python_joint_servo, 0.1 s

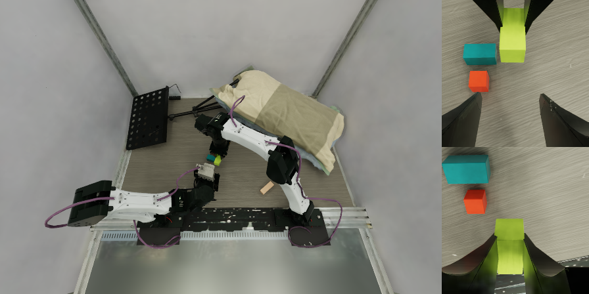R joints 52 125 117 -78 10 73, 259 38 116, 17 -5 -98, -36 -93 -1, 24. L joints -80 64 19 17 -58 -24, 178 71 113, 91 -32 -27, -33 -94 -1, 55. Camera -110 12 854, 49 2 -87, -1 -100 -3
right.servo_j([0.911, 2.189, 2.048, -1.365, 0.174, 1.277])
right.gripper.move(0.024)
left.servo_j([-1.400, 1.119, 0.326, 0.296, -1.005, -0.423])
left.gripper.move(0.055)

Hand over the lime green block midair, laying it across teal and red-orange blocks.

right.servo_j([0.924, 2.217, 2.066, -1.378, 0.170, 1.265])
right.gripper.move(0.000)
left.gripper.move(0.056)
